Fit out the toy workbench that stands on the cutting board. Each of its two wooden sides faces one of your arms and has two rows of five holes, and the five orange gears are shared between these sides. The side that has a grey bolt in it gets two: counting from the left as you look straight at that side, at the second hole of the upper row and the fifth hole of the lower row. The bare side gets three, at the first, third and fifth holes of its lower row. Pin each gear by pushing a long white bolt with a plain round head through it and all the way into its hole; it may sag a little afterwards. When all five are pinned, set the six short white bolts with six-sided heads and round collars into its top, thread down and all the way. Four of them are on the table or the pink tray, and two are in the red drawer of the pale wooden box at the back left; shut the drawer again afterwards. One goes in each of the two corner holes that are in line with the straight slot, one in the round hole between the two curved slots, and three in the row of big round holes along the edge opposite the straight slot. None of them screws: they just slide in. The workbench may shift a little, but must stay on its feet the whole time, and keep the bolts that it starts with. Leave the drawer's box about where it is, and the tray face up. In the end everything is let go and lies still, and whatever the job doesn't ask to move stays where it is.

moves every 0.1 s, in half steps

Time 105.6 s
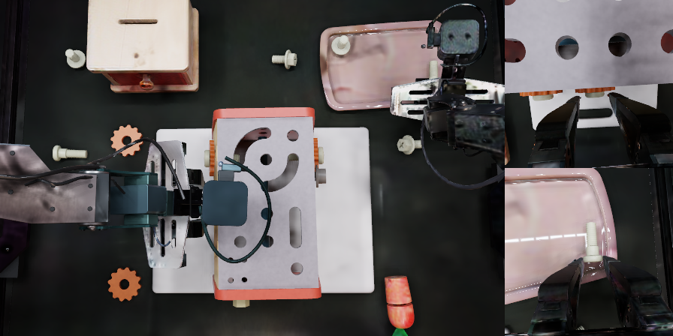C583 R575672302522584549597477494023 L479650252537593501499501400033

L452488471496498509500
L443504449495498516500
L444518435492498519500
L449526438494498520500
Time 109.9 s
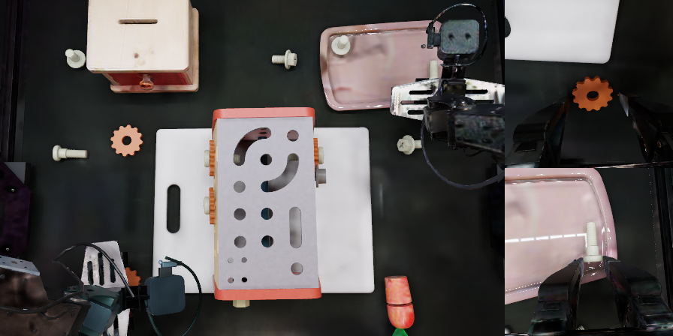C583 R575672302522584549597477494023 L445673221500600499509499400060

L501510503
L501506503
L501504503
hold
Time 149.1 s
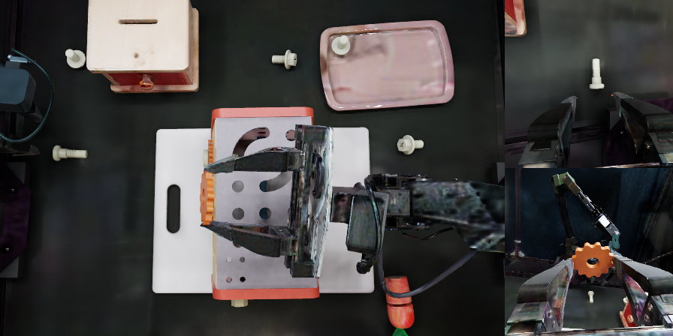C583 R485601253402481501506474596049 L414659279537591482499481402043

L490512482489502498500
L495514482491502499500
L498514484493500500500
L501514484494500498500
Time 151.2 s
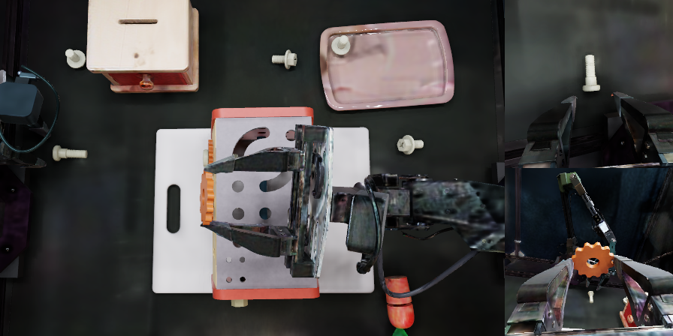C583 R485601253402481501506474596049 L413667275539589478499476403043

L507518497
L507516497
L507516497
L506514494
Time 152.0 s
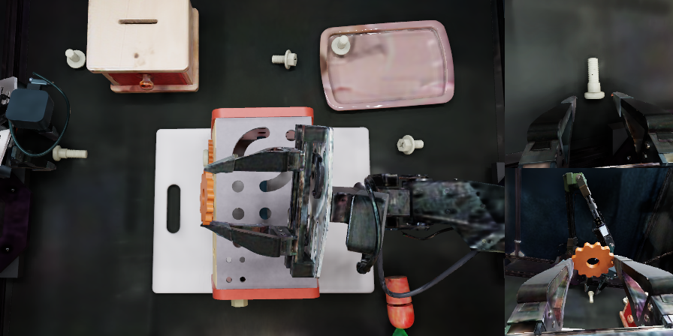C583 R485601253402481501506474596049 L415671275540589478500476403043

hold
hold
L503500499500502500460
L501502498500502500460
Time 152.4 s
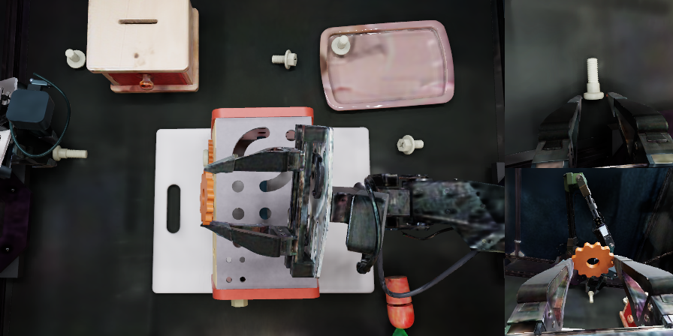C583 R485601253402481501506474596049 L415672275540589478500476403029

L501502498500502500471
L500500500500500500477
L500500500500500500477
L500500500500502500477
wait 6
L498490503
L497480505
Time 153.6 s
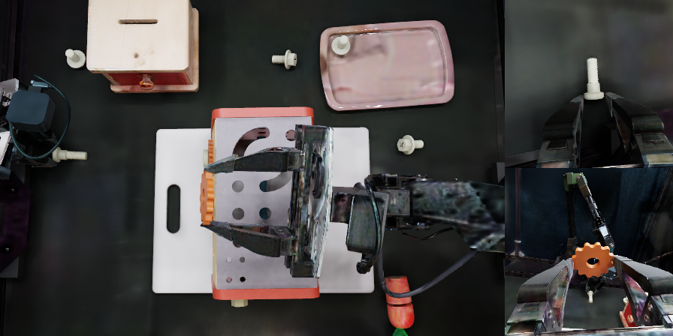C583 R485601253402481501506474596049 L415671274539589476498475403024

L504456512504500501490
L511436519511500502490
L531428518515504503490
L546428518519504500490
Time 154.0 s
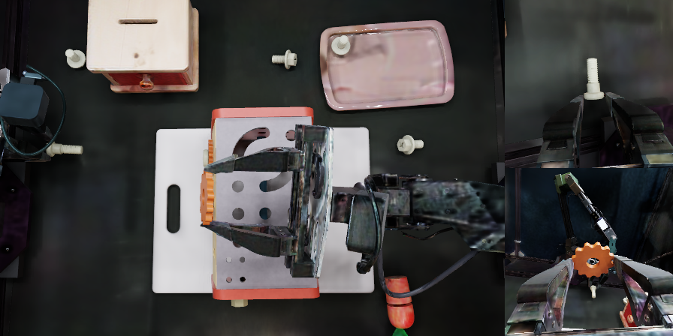C583 R485601253402481501506474596049 L418662275538591480498480402024

L550438516520504499490
R503502499 L556442510519502496490
R504504501 L563442503519498493490
R508504498 L568442499520498491490
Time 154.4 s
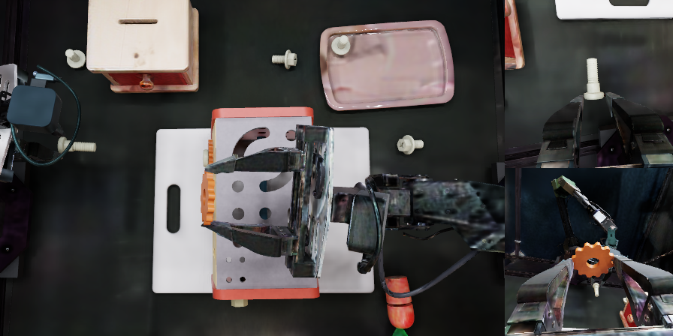C583 R485601253402481501506474596049 L427653274538592488496489401024

R504510498496498495490 L569442493518498488490
R499514497493498493490 L571442486515496484490
R498516496492498490490 L570442484515494481490
R487520494490498486490 L567442474511496479490
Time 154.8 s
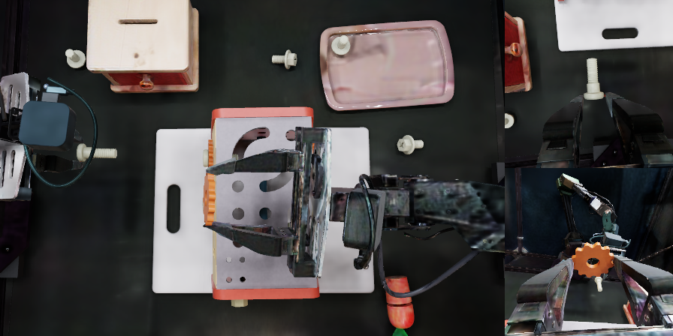C583 R485604253401485501505477597049 L436646271543590495497496400024

R479526491487498484490 L566440469509498475490
R472524491485500483490 L562438467506496473490
R469524485485498483490 L558436462503496473490
R468524479485498483490 L553434458499498473490
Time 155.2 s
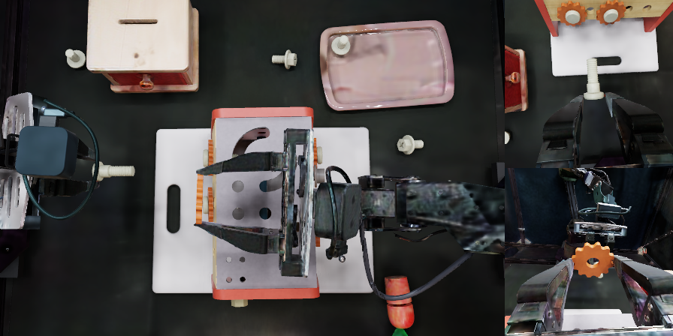C583 R481610253400497502503486599049 L446637262555583497498498400024

R469524478485498483490 L551432454499500473490
R471522479485498483490 L546434456496500473490
R474518478487498484490 L540438457495500475490
R477516480489498488490 L535444465495500478490
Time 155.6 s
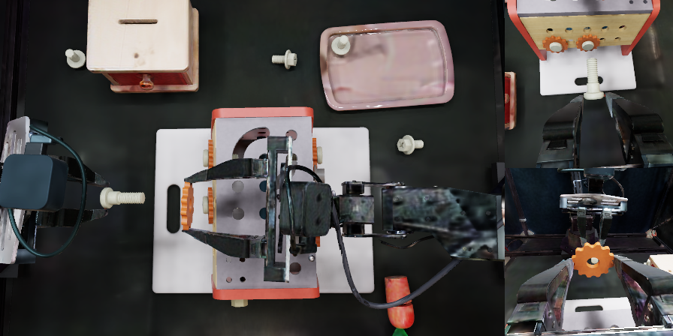C583 R477616252400509502502495600049 L452629253564576494496495400024

R481512481492496490490 L530450476496498481490
R487506484494498494490 L530458484497498486490
R488502485495498497490 L530462491498498489490
R488498485 L529466492499498490490
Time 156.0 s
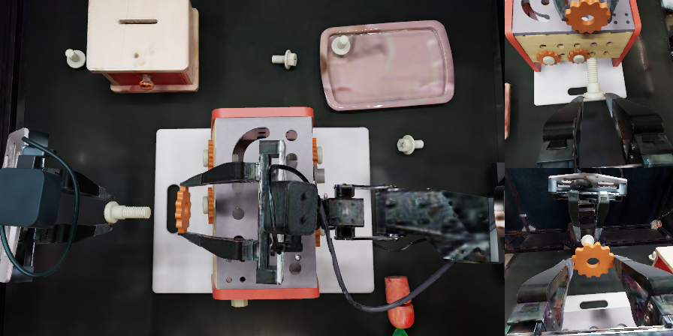C583 R476618251401513502502498600049 L455625249568573492495493400024

R488494485497498498490 L527470496498498492490
R489496483 L524472496498498492490
R491496485 L521476501498498492490
R492494487 L522476503500498493490
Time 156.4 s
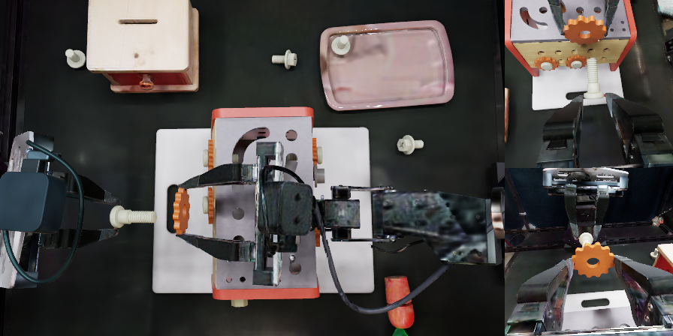C583 R475619250401515502502500600049 L457624248569572491495492400024

R493492488 L525476502499496494490
R493490488 L523478501
R493490488 L519480503499498494490
R493490488 L514480504500498493490
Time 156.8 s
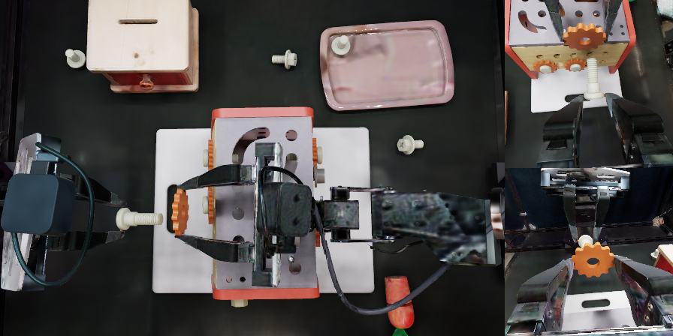C583 R475619250401515501501500600049 L459623247569572491495492400024

R495494490 L513480506500498493490
R497496493 L510482507502498494490
L510480507502498494490
L508486505
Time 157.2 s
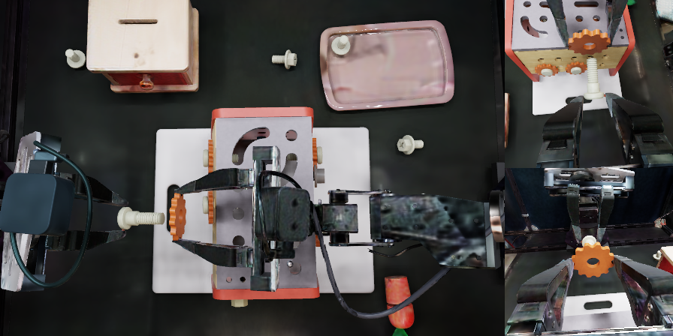C583 R475618249401514501501500600049 L460622247570571491495492400024

L505490503
L503494502
hold
hold
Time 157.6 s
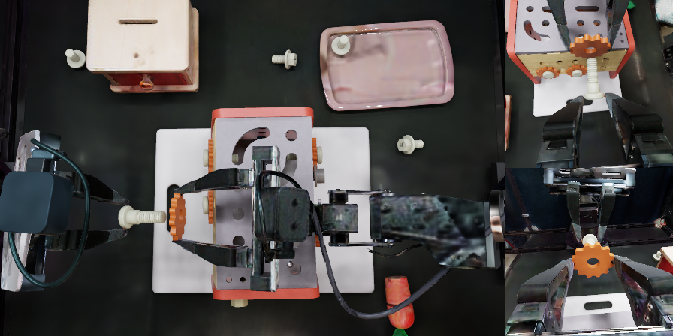C583 R475618249401514501501500600049 L461621248571570491495493400024

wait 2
L504500501
L511498502
L515498503503502499490
L515498503
L513498502504504501490
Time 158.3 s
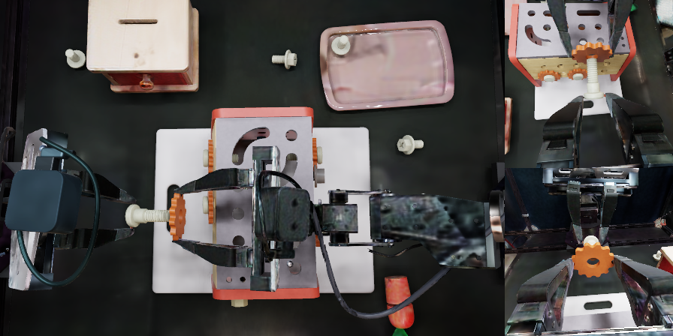C583 R475618249401514501501500600049 L463621248571570492496493400024

L511498502504504501490
L509500501
L507502500
L509500501503504499490
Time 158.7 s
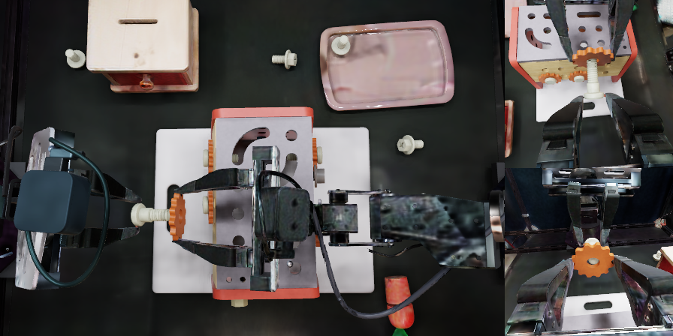C583 R475618249401514501501500600049 L464621248571570492494495400024

L507502500
L506504502503504502490
L506504502
L503502502
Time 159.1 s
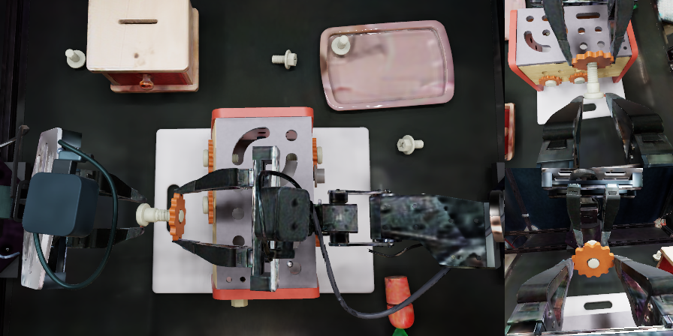C583 R475618249401514501501500600049 L466621248570571492493496400024

hold
hold
hold
hold
L503498499499500504490
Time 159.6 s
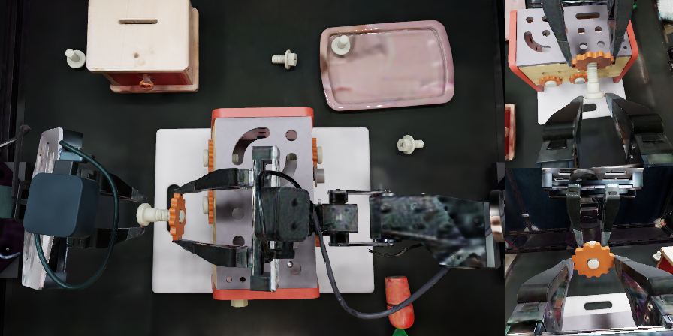C583 R475618249401514501501500600049 L466621248570571492492496400024

L506496499497498508490
L512492496496496517490
L518490495496496521490
L513492494498498518490
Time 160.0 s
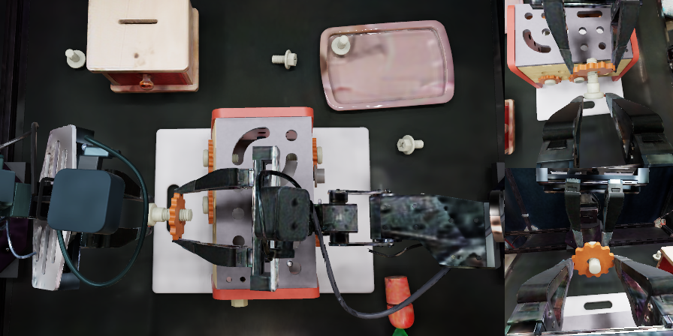C583 R475618249401514501501500600049 L468620248563577492495494400024

L512494496498500513490
L514494497499500509490
L514494497499500509490
L514494497499500509490
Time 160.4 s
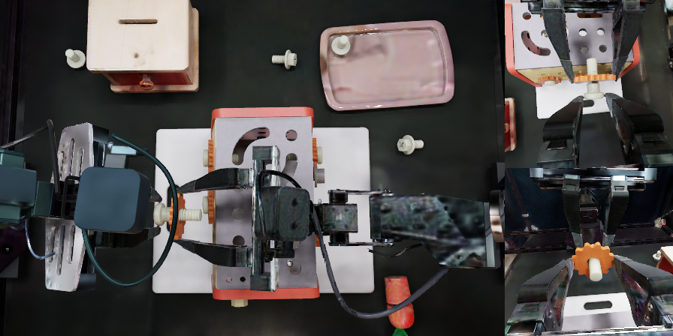C583 R475618249401514501501500600049 L471619248558581492495493400024

L509496497500500507490
L510496495
L510496495
R500500500500500500514 L508496495
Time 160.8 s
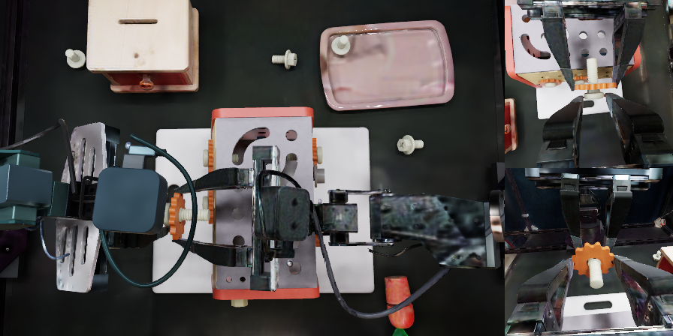C583 R475618249401514501501500600049 L473618248556582492495493400024

R500500500500500500513 L502498497
R499500497500498500511 L498498496
L498496496
L498496496
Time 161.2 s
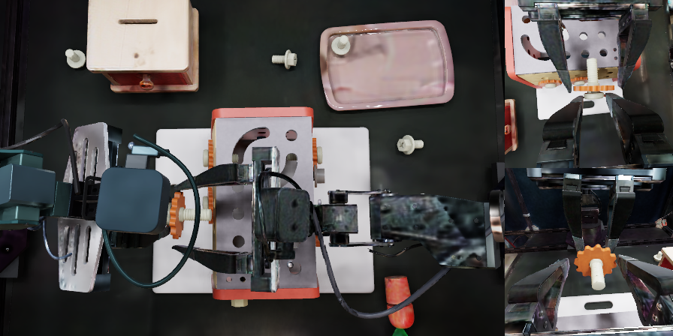C583 R475618248401514500500499600061 L473619248556583492496493400024

L498496496
L499496497
R499502504 L499496497
L499496497
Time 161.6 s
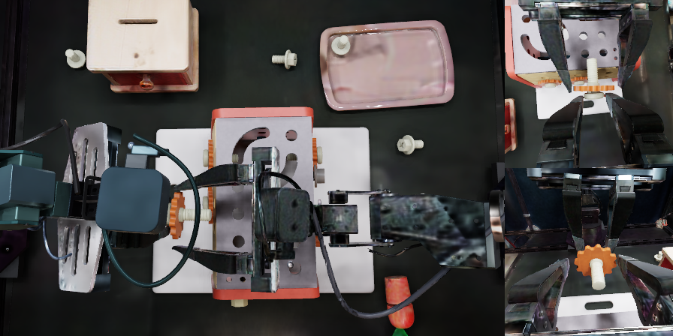C583 R475618248401514500500500600061 L473618248556583492496493400024

L499498497
R501502503
R501502503
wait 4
R513500502
R528498501
R555490507501502496500 L494502498
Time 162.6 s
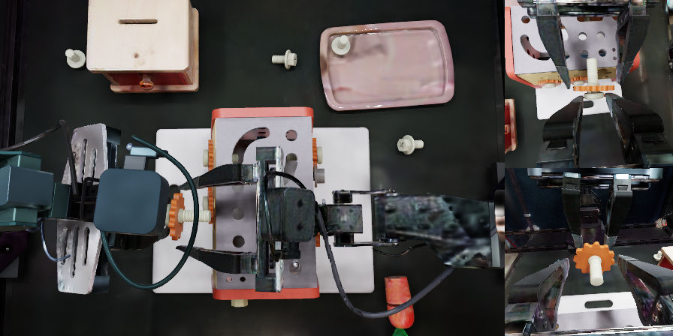C583 R477617248401514500500500600061 L473618248556582492496493400024

R574484510503502492500 L488504497
R561486509502502494500 L491504496
R557486518504504486500 L484522485497500501490
R561480528508506477500 L480536475496500502490
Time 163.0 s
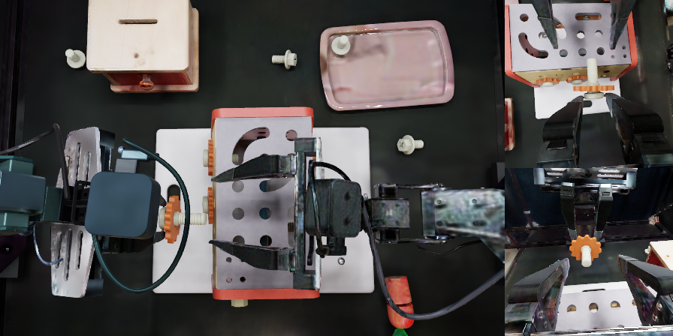C583 R487613251402519502502498600061 L472619247557582491496492400024

R557476530510506478500 L480538472
R556486534509506475500 L480552468495500504490
R558494535508506469500 L480568465495500504490
R556496534508504469500 L481574466495500504490
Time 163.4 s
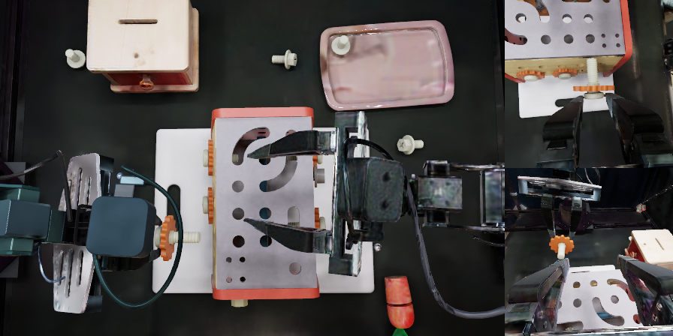C583 R497609257406533507505492600061 L469627241557582489497489401024

R552502534508504469500 L478578471
R549506532508504469500 L478584476497498505490
R546510532507504471500 L475588479497498505490
R552524534507504467488 L477592480498500506490
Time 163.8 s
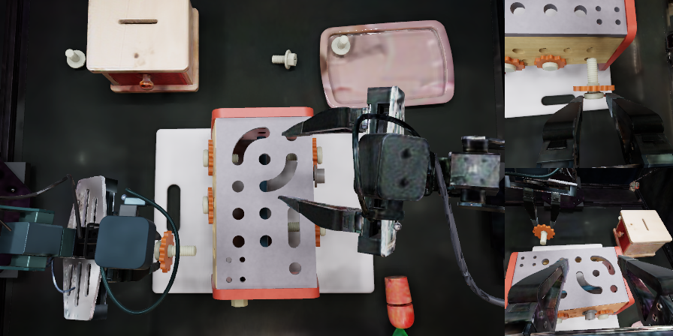C583 R506610263414549511505487599059 L466639236557581487498486401024

R556538539508504462488 L478592483
R544534528505502470493 L482572488
R540542526504502472500 L494550494
R543550526504500469500 L507536500
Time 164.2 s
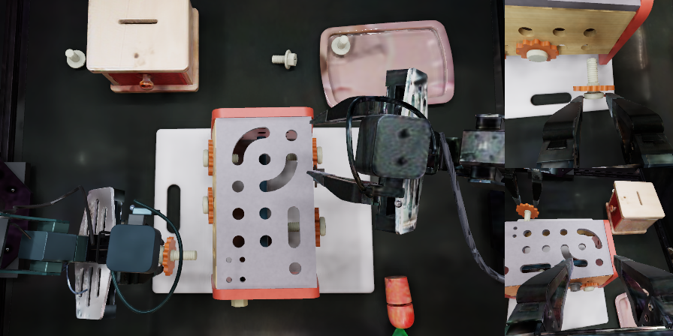C583 R514617268425564514504483598050 L466649234556582487498486401024

R541554522502500471500 L508532503499500504490
R544562521501500469500 L508520503
R546574521500500467500 L511512505
R548582517500500464500 L512508508
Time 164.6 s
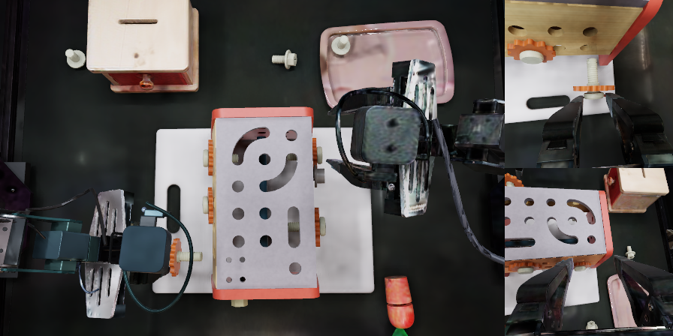C583 R521625273436575516502481598050 L467651234555582486498485401024

R551586517498500463500 L509506508
R554588516497498465500 L506504506
R557588515497498465500 L501504506
R559588512495498463500 L502502504
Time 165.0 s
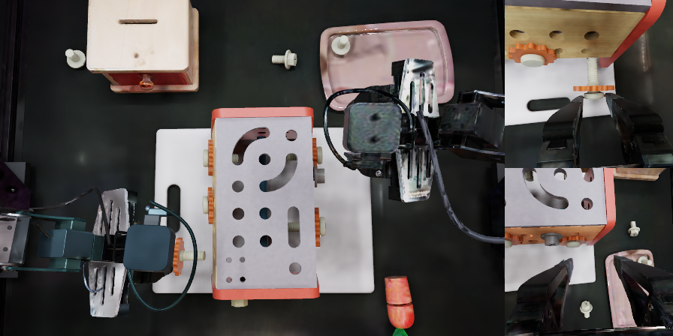C583 R529637276450585516499481598050 L468651234555582486498485401024

R561586509493496462500 L501504506
R562582507492496464500 L501504506
R566578505491498463500 L501502506
R572576504489498462500
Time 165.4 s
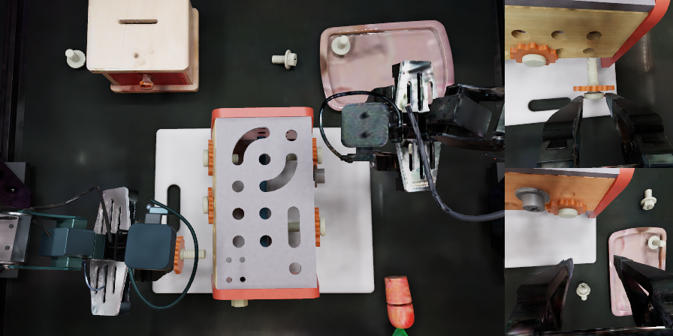C583 R538648278467594512494485599050 L468652235555583487498485401024

R568568499490498465500
R572558496489496466500
R571550494487496465500
R568544491487496468500
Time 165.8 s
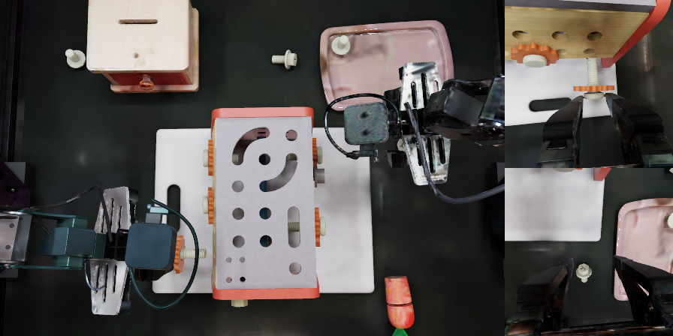C583 R548656279484598507491492599050 L468652235555583487498485401024

R553534492489498476500
R545530489490498482500
R541530488492498483500
R539530487492498483500
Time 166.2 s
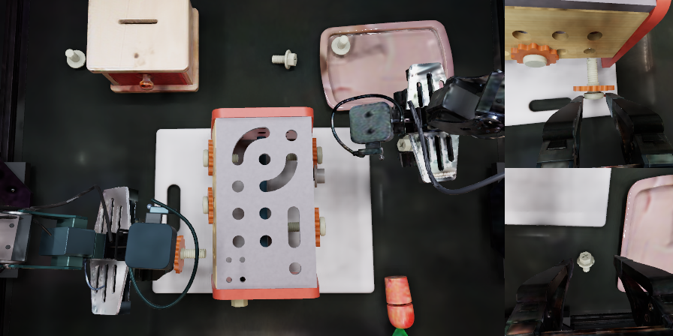C583 R553659279492600503490496599050 L468652235555583487498486401024

R535526490491496485500
R533524490493496486500
R531522489493498488500
R526524489495498490500
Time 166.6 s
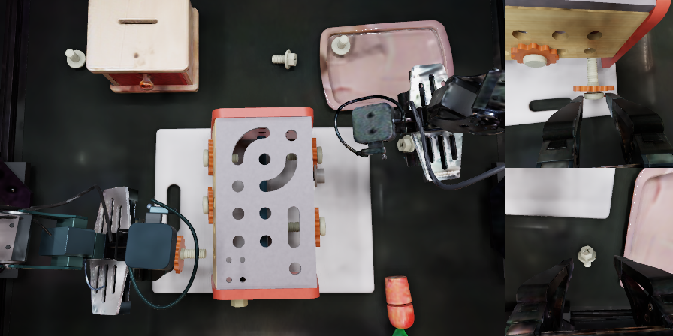C583 R556661279496600501489498599050 L468652235555583487498486401024

R524526489495498490500
R522528488494498491500
R518524490495498492500
R515518491497498493500
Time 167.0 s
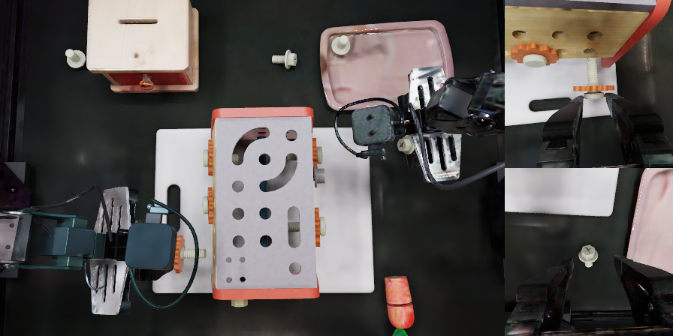C583 R557663279498600501489499599050 L468652235555583487498486401024

R515514491497498493500
R515514491496498495500
R515514491496498495500
R514512490496498495500
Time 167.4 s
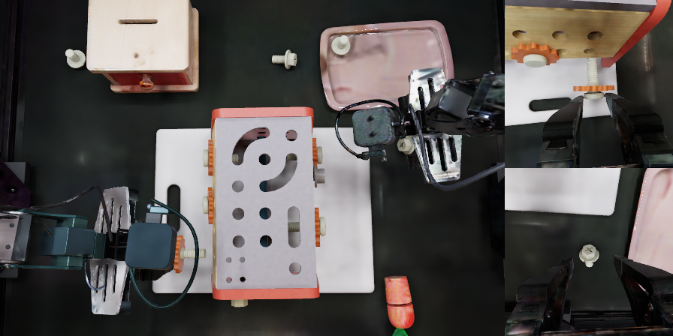C583 R558663278498600500489499599050 L468652235555583487498486401024

R513510492496500495500
R509506494
R504504498
hold
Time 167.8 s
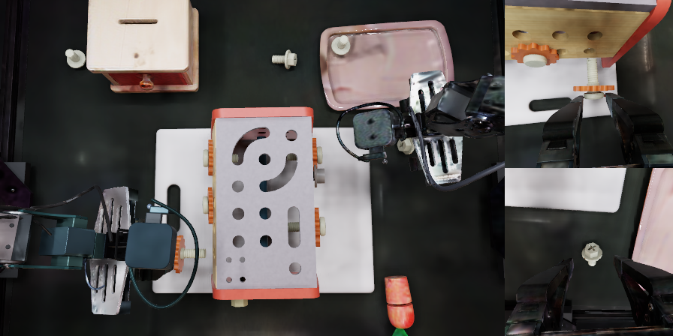C583 R559664277500600499488501599050 L468652235555583487498486401024

hold
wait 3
L507500500497494501490
L510502499494490501490
L511500498494492501490
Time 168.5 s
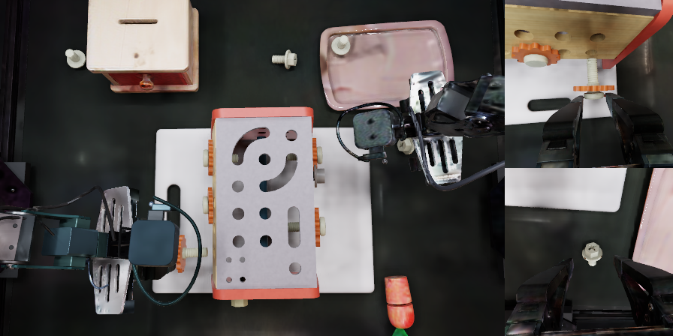C583 R559665277500600499489501599050 L469652235555583487501484401024

L513500499
L514498500
L510500499
L506500502
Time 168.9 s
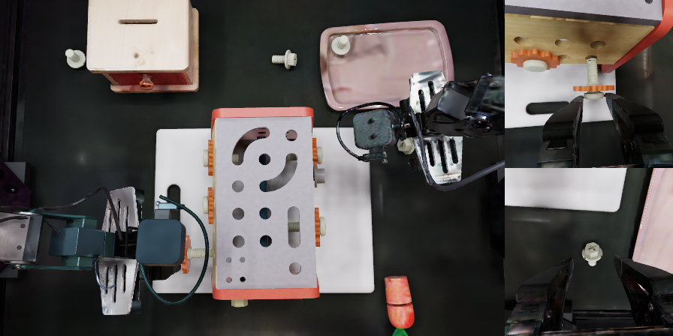C583 R559665277500600499489501599050 L470652235554583487502483402024

hold
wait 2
L504498501
L506500502
L506500502
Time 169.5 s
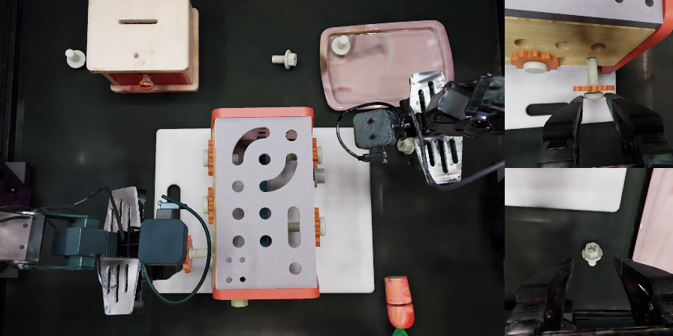C583 R559665277500600499489501599050 L471652235555583487502483402024

L507502500
L507500500
L507500500
L504500501
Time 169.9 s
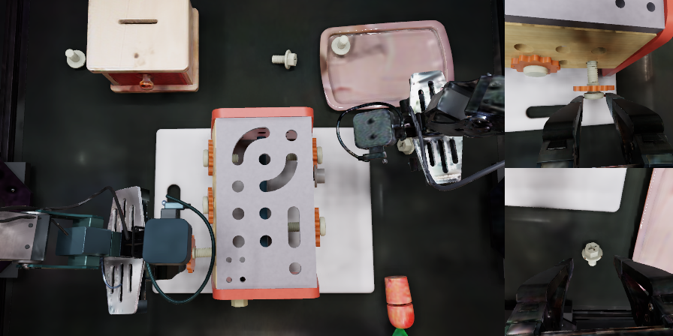C583 R559665277500600499489501599050 L472652235555583487502483402024

hold
hold
hold
R500502500 L499500502503502507490
R503506499499502504500 L498500503504506512490
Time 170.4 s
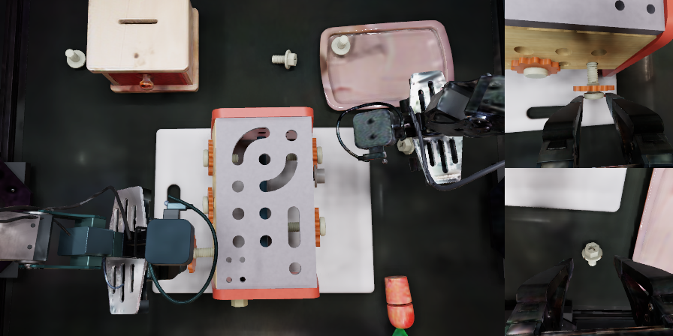C583 R559665277500600499489501599050 L472652235553584487502484401024

R503518502501502506500 L503498502504506517490
R503530499501502506500 L509496504503504521490
R503532499 L518496502502502518490
R501530498 L521498501500502514490
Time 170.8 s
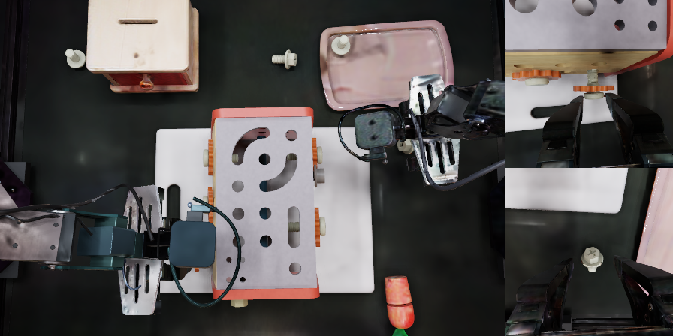C583 R560669278497600499490500599050 L475651235544589487500485401024

R501526498 L519498500499500509490
R501518498 L513498499
R501514498 L513498499499500504490
R501510498 L513500499
